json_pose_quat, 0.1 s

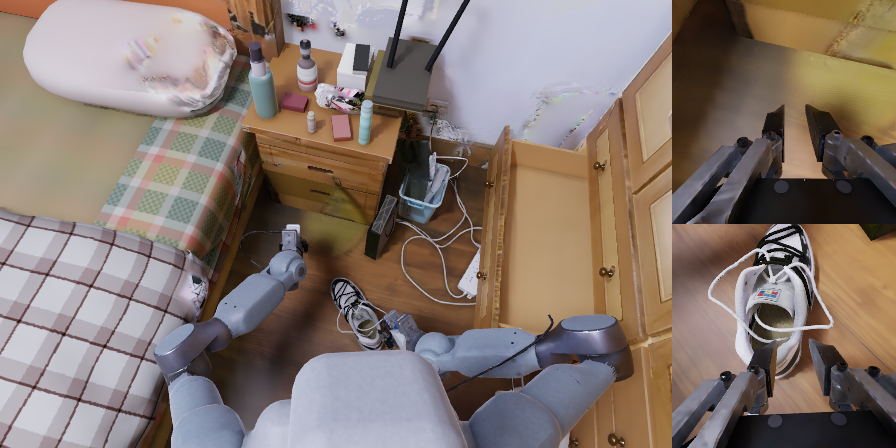R 342 -136 135, 43 29 -85, 56 -83 0, 31. L 659 133 150, 67 -3 -74, -4 -100 0, 20. Camera 27 38 1448, 47 -3 -88, -5 -100 1
{"right": {"position": [0.342, -0.136, 0.135], "rotation": [0.081, -0.921, -0.281, -0.259], "gripper": 0.031}, "left": {"position": [0.659, 0.133, 0.150], "rotation": [0.008, 0.932, -0.018, 0.361], "gripper": 0.020}}

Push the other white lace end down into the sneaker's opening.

{"right": {"position": [0.351, -0.145, 0.137], "rotation": [0.094, -0.898, -0.355, -0.244], "gripper": 0.025}, "left": {"position": [0.660, 0.133, 0.151]}}
